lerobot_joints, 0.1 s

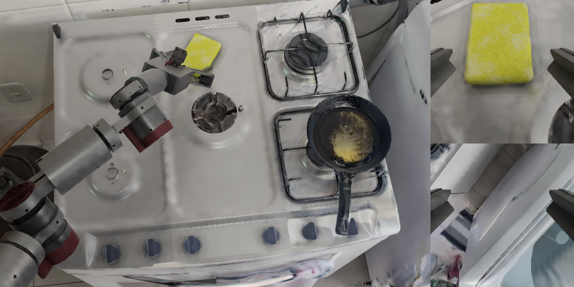R joints 136 -26 -88 -121 84 129 11, 317 -471 130, 29 0 -96, 62 -76 19, 82. L joints 25 100 -34 -37 -28 48 -30, 645 36 39, 57 -37 -73, -54 -84 -1, 82. Camera 7 53 1147, 36 -4 -93, -11 -99 0
{"right_j1.pos": 135.6, "right_j2.pos": -26.2, "right_j3.pos": -88.4, "right_j4.pos": -121.2, "right_j5.pos": 83.7, "right_j6.pos": 128.8, "right_j7.pos": 11.4, "right_grip.pos": 100, "left_j1.pos": 25.1, "left_j2.pos": 99.8, "left_j3.pos": -34.0, "left_j4.pos": -36.7, "left_j5.pos": -27.7, "left_j6.pos": 48.0, "left_j7.pos": -30.0, "left_grip.pos": 99}

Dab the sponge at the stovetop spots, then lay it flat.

{"right_j1.pos": 135.6, "right_j2.pos": -26.2, "right_j3.pos": -88.4, "right_j4.pos": -121.2, "right_j5.pos": 83.7, "right_j6.pos": 128.8, "right_j7.pos": 11.4, "right_grip.pos": 100, "left_j1.pos": 25.0, "left_j2.pos": 97.2, "left_j3.pos": -32.2, "left_j4.pos": -42.5, "left_j5.pos": -28.6, "left_j6.pos": 51.4, "left_j7.pos": -32.7, "left_grip.pos": 100}
